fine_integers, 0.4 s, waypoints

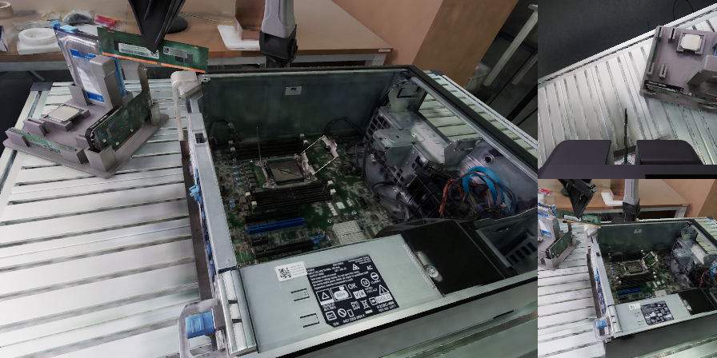R 400 -77 244, 31 -43 -85, -94 -25 -22, 0. Camera 723 143 398, -69 -11 -71, -27 96 11
39962,-7665,24352,22297,-18335,8070,0

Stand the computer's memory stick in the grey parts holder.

39123,-22766,24313,20335,-19699,7904,0
